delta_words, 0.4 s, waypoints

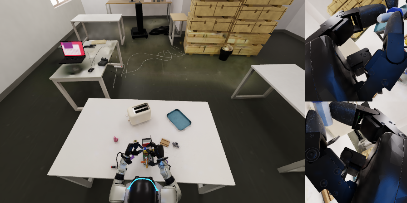R -39 913 352, -82 41 39, -3 -72 69, 14, tips 6 75 129, 4 97 125, -40 44 61. L -77 898 340, 100 7 0, -5 66 -75, 8, tips -1 -80 128, 0 -91 130, -41 -42 56. Camera 1088, 0 74 67, 100 0 0

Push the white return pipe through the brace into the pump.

R right 0 tipaway 0 open 18t499494502i499503501 L right 2 near 2 cw 1 close 8t500500500i500500500
